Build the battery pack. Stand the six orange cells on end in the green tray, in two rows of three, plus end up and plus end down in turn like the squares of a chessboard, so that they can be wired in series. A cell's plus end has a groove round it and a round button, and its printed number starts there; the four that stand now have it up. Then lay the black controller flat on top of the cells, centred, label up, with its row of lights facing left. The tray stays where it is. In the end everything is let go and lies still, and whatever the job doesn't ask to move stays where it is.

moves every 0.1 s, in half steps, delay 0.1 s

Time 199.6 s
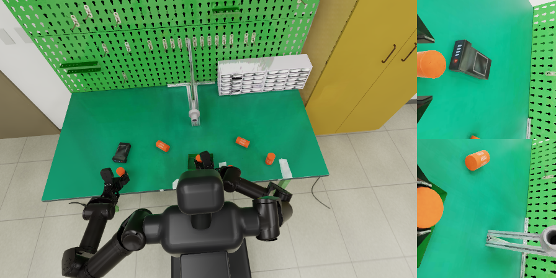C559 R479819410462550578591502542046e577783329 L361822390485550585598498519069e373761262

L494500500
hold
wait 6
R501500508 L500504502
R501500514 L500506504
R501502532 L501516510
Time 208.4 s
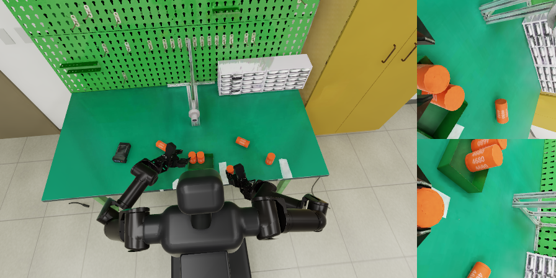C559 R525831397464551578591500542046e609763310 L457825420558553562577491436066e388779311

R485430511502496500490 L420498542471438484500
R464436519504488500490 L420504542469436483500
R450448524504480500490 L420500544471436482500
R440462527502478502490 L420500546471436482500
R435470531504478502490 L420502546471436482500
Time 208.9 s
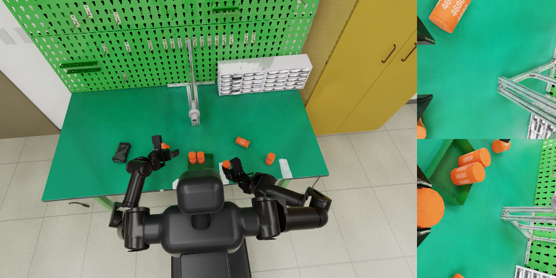C559 R517819399456552574586499551046e610760314 L436826430527566570595469493066e399785314

R435482531504476502490 L422500546471436482500
R435490531502476502490 L422500544472436480500
R437498531502478500490 L426500546472436480500
R435500531502478500490 L426502546472438480500e524462572
R444502526502480502490 L440508543477446482500e503456566
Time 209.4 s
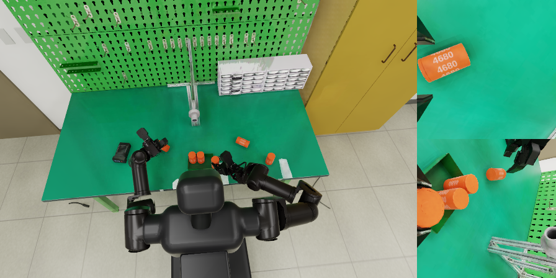C559 R501818406441551562572500569046e602766323 L416828440500582557575463555066e415784328

R452500522502484502490 L443514538479454488500
R469502516502490500490 L468518525487472493500
R479500512502494500490 L490516521494486496500
R491500507 L497512508496494498500
R496498504 Le488494503
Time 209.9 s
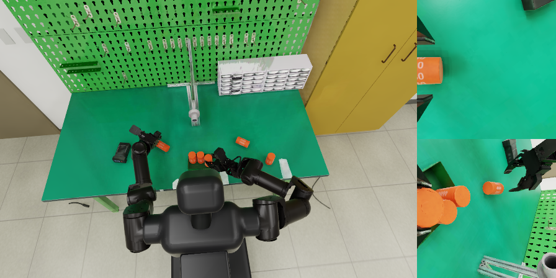C559 R492819409434550556564500576046e596769329 L407832447492589544552466578066e416776340

Le486498499
L490504497
L494502498
L494500498
hold
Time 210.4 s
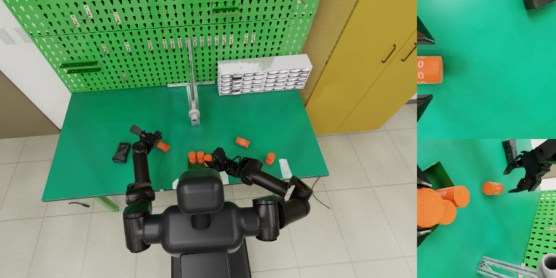C559 R492819409434550556564500577046e596769329 L407833447492590544552466579066e415775340

hold
hold
hold
hold
R501498508 L502504502
R501498514 L502508502
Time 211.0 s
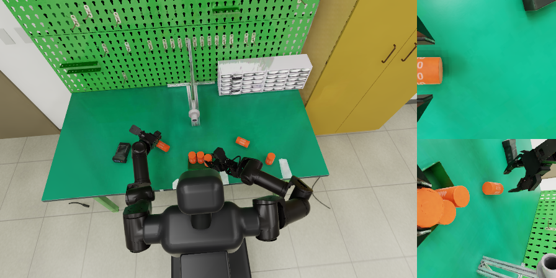C559 R491819410434550556564500577046e596770330 L407833447492590544552466579066e415775340

R501500532 L504518506
R500504546 L505524510
R502516550 L509528511e487486509
R500526544500498500490 L511530511e487486511
R500544524 L502534506
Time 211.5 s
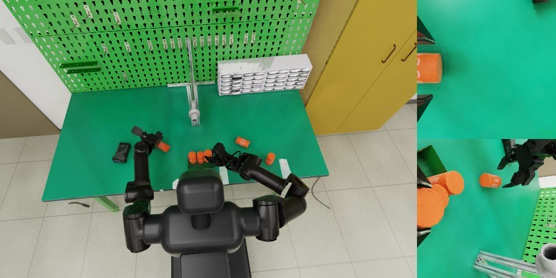C559 R492821419433550556564499577046e592771333 L408838449493589544551465579066e414773342

R501552510 L505532508
R500554502 L507524509
R500548502 L511520509
R502532502 L509514507
R502522500 L508508505
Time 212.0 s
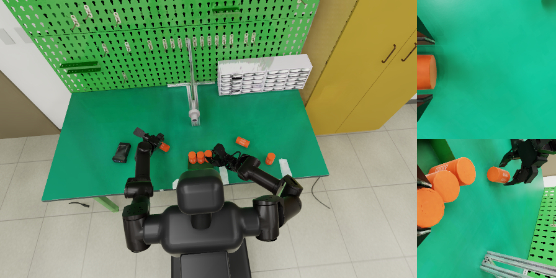C559 R492831422433550555563499577046e587774334 L409845451492590544552466579066e415770345

R500512498 L508504505
R500508498 L506500502
R500504496 L506500502
R500504496 L506500502
R500504496 L506500500
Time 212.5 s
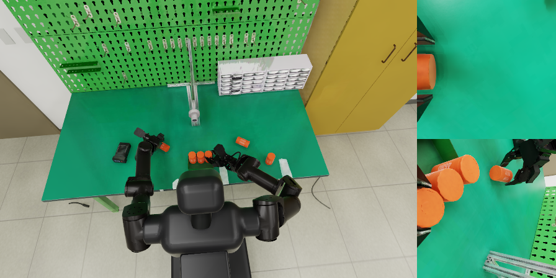C559 R492833423433550555564499577046e586775334 L409846451492590544552466579066e415769346

R500504496 L504498500
hold
hold
hold
hold
R500500500500500500524 L500500500500502500464
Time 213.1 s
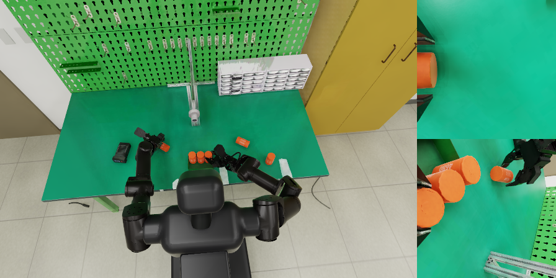C559 R492833422433550555563500577046e587775334 L409845451492590544552466579066e415769346

R500500500500500500524 L500500500500502500464
R506492495500500500519 L498500502500500500475
R511482491500500500506 L498500500500500500484
R530464482 L498494498500498500484
R542448475500504500500 L498488496500496500484
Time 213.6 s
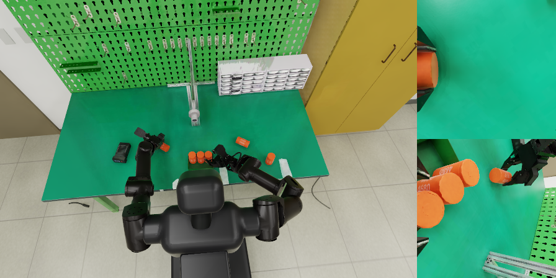C559 R493830420433550555563500578069e590773332 L410845451492590544552466579047e415770345

R584458479500520498500 L497486488502484500490
R614476483500532498500 L498486480502474500490
R632496485498538498500 L506496472500472498490e501540460
R632502485498540500500 L506498470500472498490e499534464
R632506485498540500500 L497502466500474504490
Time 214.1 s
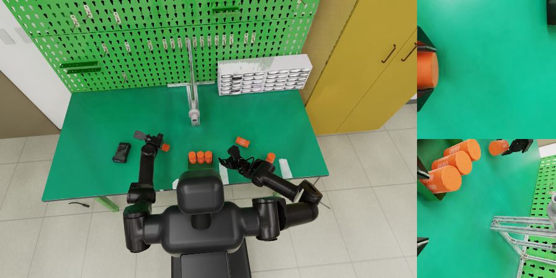C559 R518822417448549570580500560069e604764322 L409842447484590541536466587047e417777339

R632508485498540498500 L503504468500472500490
R632508485498540498500 L507508468500472498490
R630506484498540498500 L504506470502472498490e510518479
R630508484498540498500 L504510474500476500490e501512484
R630506484498540500500e521464470 L502514478500482502490
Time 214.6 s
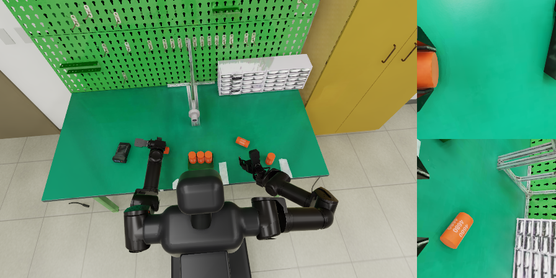C559 R551822415477549584596500527069e614753311 L409843439474590536512466593047e420783332

R632506485498540498500 L501512488500490500490
R634508485498542498500 L505512492500496500490
R615508487498536498500 L500506498e484494505
R599506490498530498500 L502504500e475492506
R567504493498520498500 L494498502
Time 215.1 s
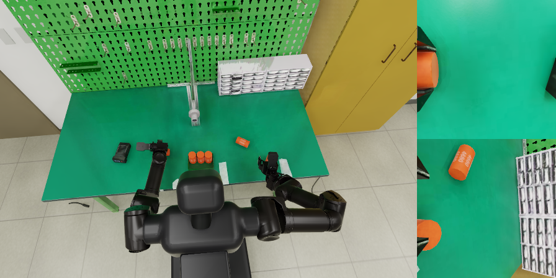C559 R582822412507550586600500492069e618745306 L410846436472590534505466594047e420784331

R543502495498512498500 L496498502
R520500498500506500500
R510500499
R504502500
R504502500
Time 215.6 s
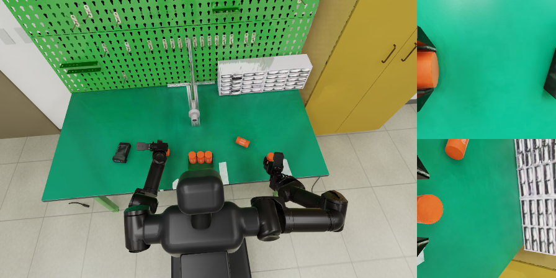C559 R589822411513550586599500485069e619743306 L409845436471589534506466594047e418783331

R504502500
hold
hold
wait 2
R500506504
R499512508
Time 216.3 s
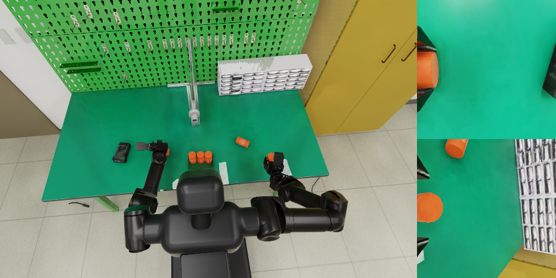C559 R589823411514550585599500484069e619744306 L409845436471589534506466594047e418783331

R502526522
R503540532
R503540532
R502534528
R502522520
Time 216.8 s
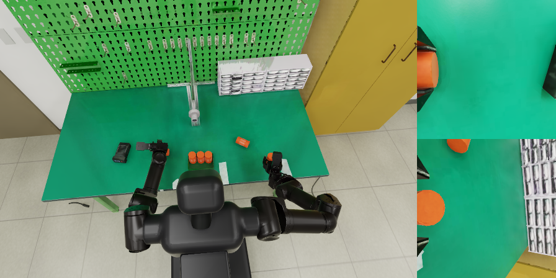C559 R590831416513550585599500485069e615753306 L409845436471589534506466594047e418783331

R501514512
R502506506
R500502504
hold
hold
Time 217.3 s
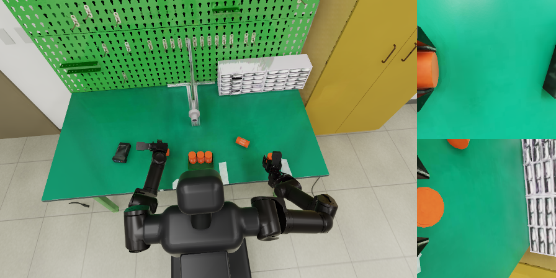C559 R590834419514550585599500484069e613757307 L409845436471589534506466594047e418783331

hold
hold
R500500500500500500460 L500500500500500500520
R500500500500500500460 L500500500500500500520
R500500500500500500471 L500500500498502494517
R500498500500500500484 L500502500499504490505
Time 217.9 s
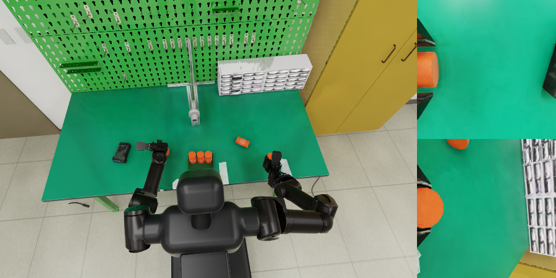C559 R590834419514550585599500484046e613757307 L409845436472590534506466594063e417783331

R500488500500500500484 L496498502499506482500e462492497
R500476500500500500484 L498500500500508474500e452488496
R492448499 L488496501500510476500
R486428497 L494498500498510474500
R435438491502492500490 L492498499498508474500
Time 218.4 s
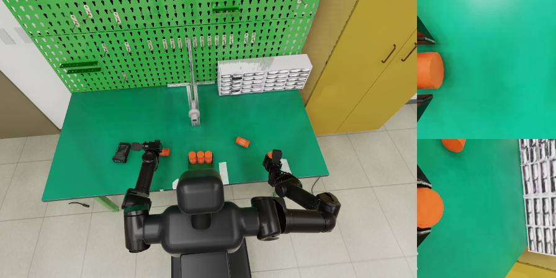C559 R589827418514551585599500484046e615753307 L411846436494594535506466594066e410781331

R389460481502486498490 L492498499498508474500
R362480475500484502490 L492498501498506476500
R359488477500486502490 L492498501498506480500
R359492479502486502490 L494498502499504486500
R357492478502484504490 L492498501501500492500
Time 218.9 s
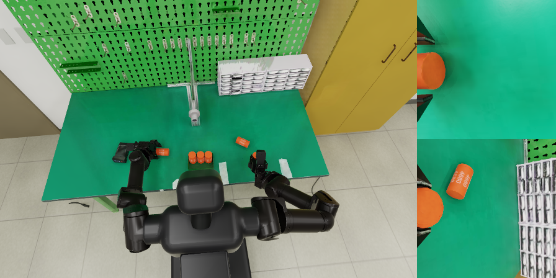C559 R562821413506550586600498495046e613756309 L410846436517593532506466594066e405777333

R359492477502486504490
R359490479502486504490
R357492478500484504490
R359490479500486502490e430570516
R357490478502486502490e422570516
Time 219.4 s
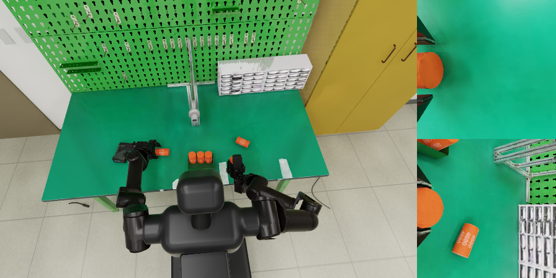C559 R527820407494551586600498508046e600772313 L410846436519593533505466594066e404776334

R357492478502486504490
R359494483500486502490
R361492487500486502490 Le492494501
R378492500502488502490 Le492494501
R397496512502490502490
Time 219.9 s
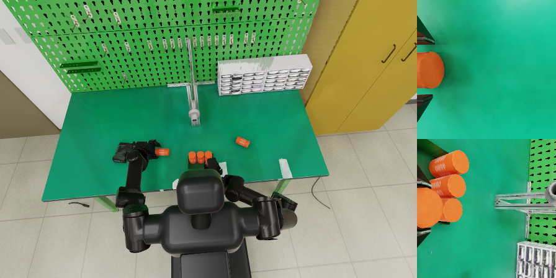C559 R492820402483551585598499520046e580786319 L410846436520592533505466594066e404776334

R438498523
R466496525 L504500500
R489498517 L504500500
R495496508
hold
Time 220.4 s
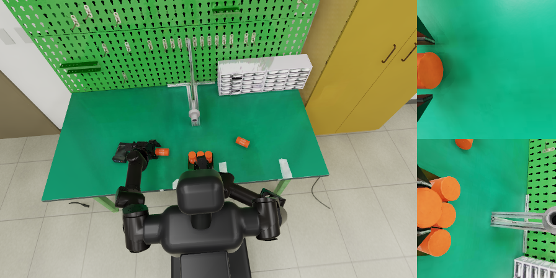C559 R481820406480550584597499523046e570789324 L410846436519593533505466594066e403776334

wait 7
R500500504
R497500510
R496506524
R493510532
R498524522
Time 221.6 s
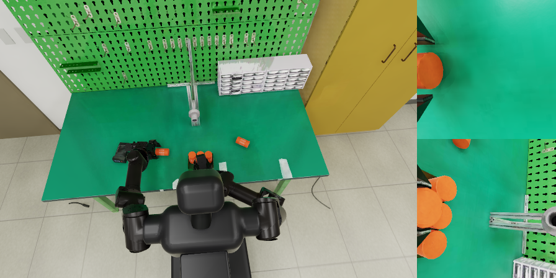C559 R480820409480550584597500524046e569789325 L410846436519593533505466594066e403776333

R499536508
R500548498
R500550494
R500542494
R500538494
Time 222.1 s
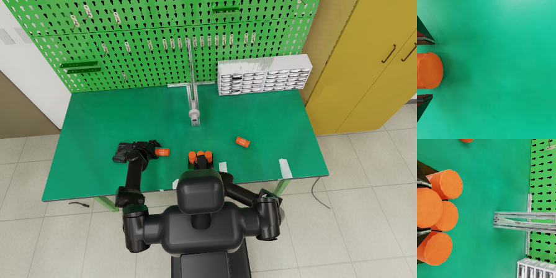C559 R480829412480549585597500523046e566789325 L410846436519593533505466594066e403776333

R500526496
R500520496
R500510496
R498506496
R500504496
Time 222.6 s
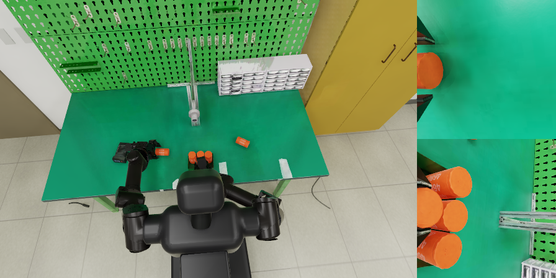C559 R480833411480550584597499523046e565790324 L410846436519593533505466594066e403776333

R500504496
R500502496
R500502496
R500502498
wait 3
R500502498500500500520 L500500500500500500464
R500502498500500500520 L500500500500500500464
R503494492500500500516 L500500500500500500475
R505482490500500500505 L500500500500500500484
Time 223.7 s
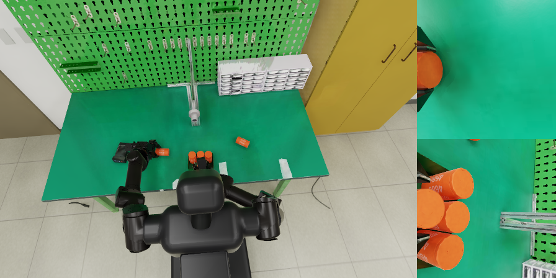C559 R480833411480550584597500523063e566790323 L410846436519593533505466594047e403776333

R508462475 L500488498500500500484
R513444465500502502500 L498478496500500500484
R539456489492522519500 L497452492502504500490
R563476517487542533500 L497432484506506502490
R577494536485550537500 L518432477525520514490
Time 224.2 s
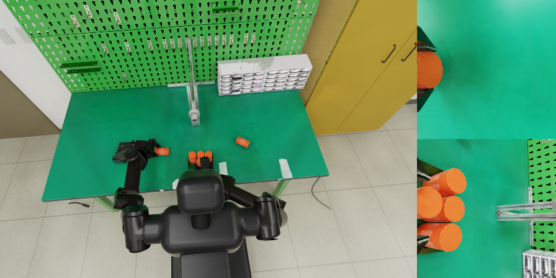C559 R485824407485552584599509513065e570790320 L410839435519592533507465594047e401777330

R571500536485550539500 L543446465540536523490
R575504540485550537500 L556468452544544528490
R573506540483550537500 L556478452544546530490
R573504542483550537500 L560484451542546529490
R573504542485550537500 L560484453542546529490
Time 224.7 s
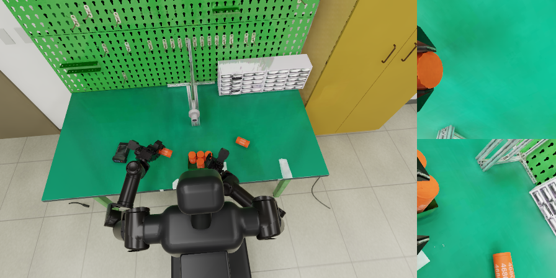C559 R504824416502561579586540467065e565793313 L420825428515578560545440566047e392782311

R573506542485550537500 L560486453544546530490
R573506542485550539500 L560488453544546530490
R573502542485550537500 L560494451540546527490
R573500544485550537500e481494539 L560496453540544527490
R571500546485550539500e488488549 L560496455542544529490
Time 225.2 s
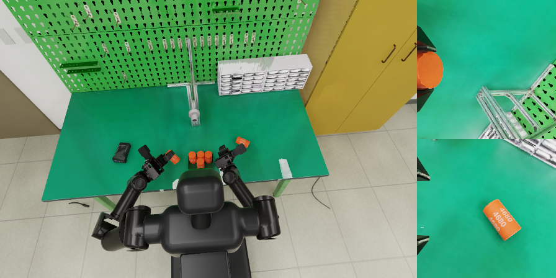C559 R522827426511575565545554429065e557794315 L435820419527553580579440513047e384780296

R574496548487550535500 L562498455542544527490
R572496548487550535500 L560500457542544527490
R569498546487550537500e489478561 L560504457542544527490
R571500546487550537500e501470568 L563506461542544527490
R574500550487548535500 L563508463542544527490
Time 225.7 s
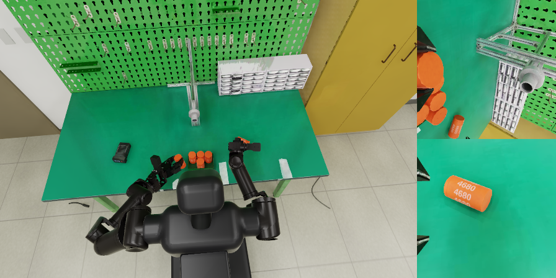C559 R540829436509587548490549413065e553791327 L451817409550528582586470458047e380777291

R565506545487542531500 L560506479536536523490
R553510540490536527500 L557506495530530521490
R534512529495522518500e515470543 L546502508519518512490
R520512522497512510500e526478530 L531500517508508505490
R515506511 L517498511
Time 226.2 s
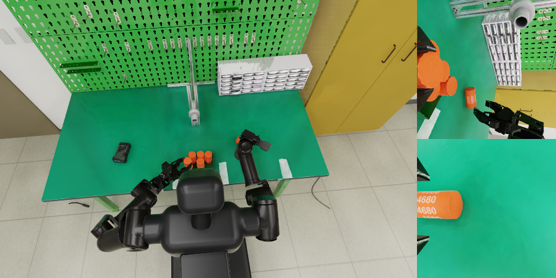C559 R552832444501592538455534418065e552784340 L464818406567518572573499432047e383779294

R505498506 L507498507e512510499
R500496504 Le508508495
hold
hold
hold
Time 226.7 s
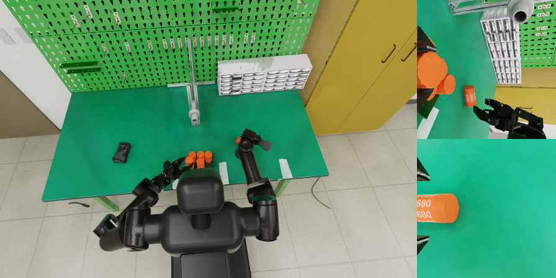C559 R554833445501593538454534418065e554782342 L466818407568518571572500431047e385781295

R500502502 L502498506
R500508502 L505500508
R502518504 L515504517
R503526508e517490509 L524510524
R505530508e519488514 L519524516
R513526511 L508536505
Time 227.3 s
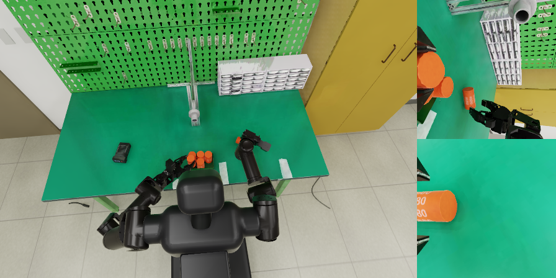C559 R554837446500592538454534418065e555781343 L468820410567518572573500431047e388783298

R507528511 L502546500
R503528510 L504544498
R501524508 L504538498
R501520508e509488513 L502532500
R502514506e513490511 L502522500
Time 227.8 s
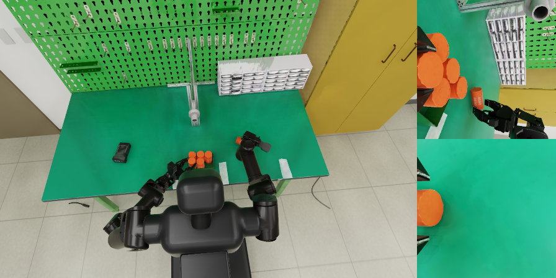C559 R555844449501593538454534418065e555779345 L469830411567518572573500431047e393786299

R510506505 L504514500
R504502502 L504506498
L504500498
hold
hold
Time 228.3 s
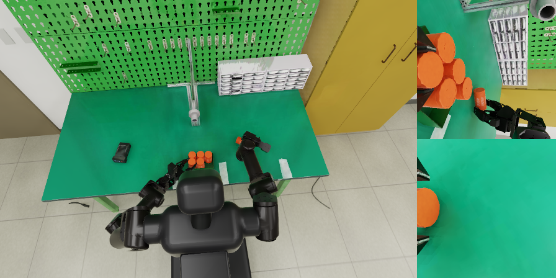C559 R556846449501593538454534418065e557778346 L469832411567518572573500431047e394787299

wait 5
R500498500500500500464 L500500500500500500540
R500498500500500500464 L500500500500498500540
R500500500500500500475 L494496496500498500540
R500500500500500500484 L489492489500500500530
R500488498500500500484 L472480476500500500518
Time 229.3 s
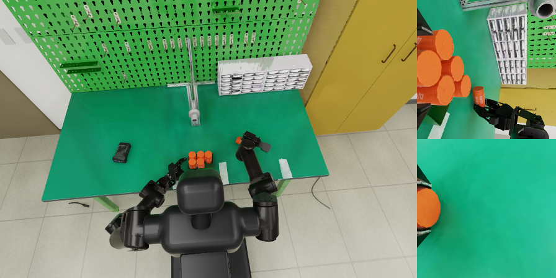C559 R556846449501593538454534418046e557778346 L469831410568517572573500431091e393786298

R500478494500500500484e522498498 L459468467500498500509
R499452488504496496490e535506485 L428474478494492504500
R497430482507492491490 L400484492488486505500
R472434470520474480490 L387490507487482509500
R455452458533456467490 L389498513485480509500
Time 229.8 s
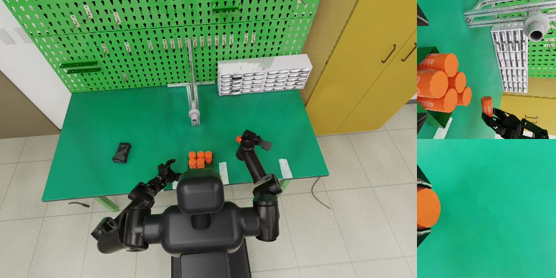C559 R555834447503590542460540418046e564780342 L453825406563522575577497436104e382779292

R444478445533446461490 L388500519485480507500
R444486443533446461490 L388500521485480509500
R446488445533448463490 L388500523485478509500
R446490445533448463490 L390498523485480509500
R446490445533448461490 L388500521485480509500
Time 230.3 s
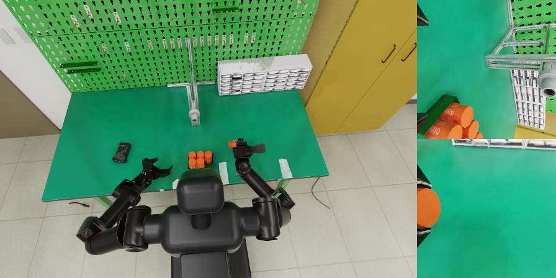C559 R541824437505569572516571431046e578785324 L427826410547537580587493452104e372769290

R446492447533448461490 L386498523485478509500e482474501
R446492449533448461490 L386500523485478507500e486480503
R448494450533448459490 L386498525487478507500
R448496450533450461490 L384498525485480509500
R448498450533450461490e534480481 L386496525485480509500
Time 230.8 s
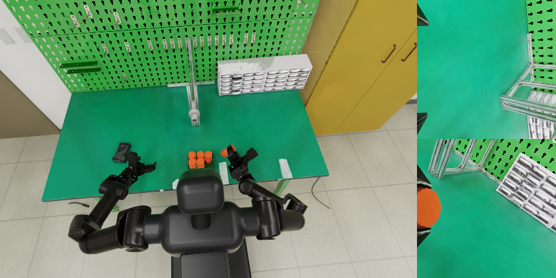C559 R527819426486542590566572477046e591781315 L400827415530551581595493469104e368762292

R448500452533448461490 L383492527487478509500
R450502452533450461490 L385494527487478507500
R452504454535450461490 L385494527485478507500
R449500458535450461490 L385494527485478507500
R449502464535450461490 L389496529487478507500
